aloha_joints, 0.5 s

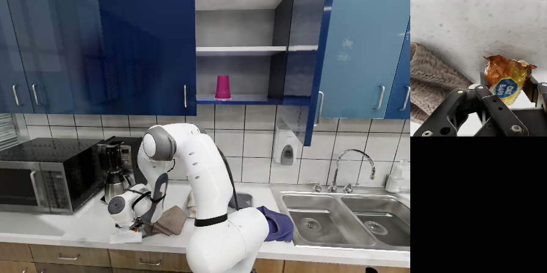R joints 42 33 9 -121 -99 153 128, 409 462 15, 58 11 -81, -19 98 0, 46. Camera -463 37 781, 95 6 -29, 7 -100 0
[0.727, 0.583, 0.161, -2.104, -1.733, 2.678, 2.228, 0.53]

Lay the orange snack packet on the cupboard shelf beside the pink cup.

[0.706, 0.485, 0.179, -2.151, -1.611, 2.691, 2.097, 0.52]
